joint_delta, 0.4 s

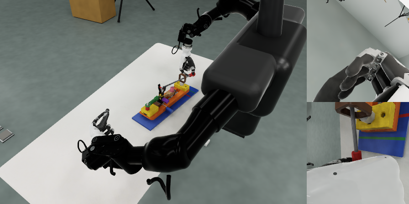R joints 85 -24 -38 61 -40 41 -6, 349 -252 73, -65 30 -69, 73 -1 -69, 16, tips -36 127 219, -31 160 204, -40 120 158, -60 125 150, -80 130 142. L joints -22 57 -45 -58 -5 -45 17, 424 336 208, 44 -84 33, 68 6 -73, 27, tips 36 124 222, 32 167 207, 41 123 159, 61 128 151, 82 134 144. Camera -118 796 841, 43 -62 -65, -82 -57 0

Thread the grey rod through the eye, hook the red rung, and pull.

R511500468501502502498484t500500500i500500500l500500500 L500500500500500500500505t500501500i500500500
